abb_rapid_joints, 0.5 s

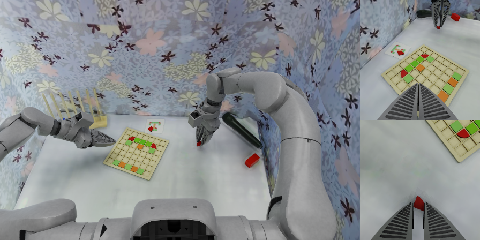R joints 37 -13 -152 -63 52 13 55, 563 -124 45, -8 13 -99, 85 53 0, 21. L joints 23 79 63 -90 -45 9 -58, 531 259 89, 25 -67 -70, -94 -35 0, 0. Camera -136 0 998, 66 -2 -75, -2 -100 2
T_ROB_R: MoveAbsJ [37.4,-13.2,-152.3,-62.6,52.5,13.3,54.8], vmax, fine, tool0;
T_ROB_R: g_MoveTo 21.3;
T_ROB_L: MoveAbsJ [22.5,79.3,63.2,-90.2,-44.7,9.1,-57.5], vmax, fine, tool0;
T_ROB_L: g_MoveTo 0.0;

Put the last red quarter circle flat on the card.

T_ROB_R: MoveAbsJ [36.7,-13.1,-147.8,-63.9,65.2,-2.1,51.3], vmax, fine, tool0;
T_ROB_R: g_MoveTo 11.5;
